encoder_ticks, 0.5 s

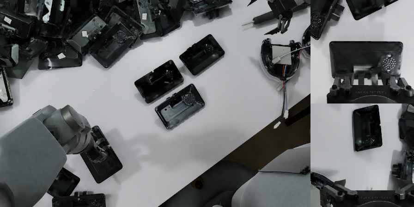R joints -56 16 15 110 -5 -17 -68, 434 -353 143, 33 24 -91, 94 0 34, 102. L joints 117 53 -35 -109 118 -8 -28, 382 264 85, -2 -15 -99, 100 -2 -1, 54. Camera 162 222 947, 27 -18 -95, -57 -82 0
1408,2233,2219,3299,1995,1859,1279,102,3381,2655,1649,810,3390,1958,1735,54

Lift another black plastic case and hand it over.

1408,2233,2219,3299,1995,1859,1279,102,3346,2653,1656,799,3384,1956,1717,18
